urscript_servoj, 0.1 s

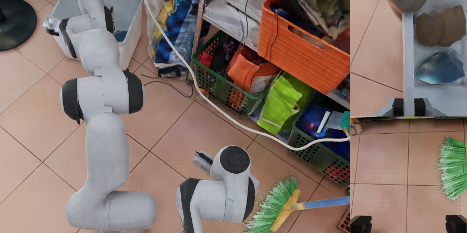R joints 16 -31 32 -151 20 131 77, 271 62 331, 12 9 -99, 4 -100 -9, 78. L joints 37 35 12 -89 -12 127 -14, 489 774 222, 8 3 -100, 92 39 9, 10. Camera -110 -65 1457, 36 29 -88, 62 -78 0
servoj([0.2854, -0.5391, 0.5664, -2.6268, 0.3413, 2.2833, 1.3521]) # right
rq_move(1) # right
servoj([0.6518, 0.6163, 0.2105, -1.5486, -0.2037, 2.2232, -0.2400]) # left
rq_move(223) # left

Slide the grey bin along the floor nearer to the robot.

rq_move(0) # right
servoj([0.6611, 0.5790, 0.2163, -1.6088, -0.2048, 2.2445, -0.2142]) # left
rq_move(255) # left
